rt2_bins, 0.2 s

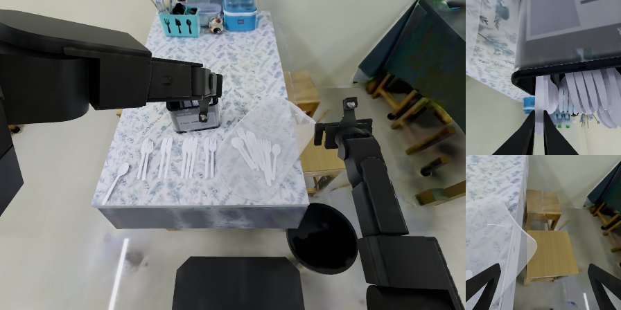R 615 -283 155, 85 -10 -52, -1 -98 17, 99. L 755 106 170, 67 -5 -74, 7 100 0, 9. Base. Camera 218 25 652, 50 0 -86, 1 -100 0

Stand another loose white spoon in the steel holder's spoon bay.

0 128 128 128 128 128 128 1 127 131 128 130 128 131 205 128 128 128
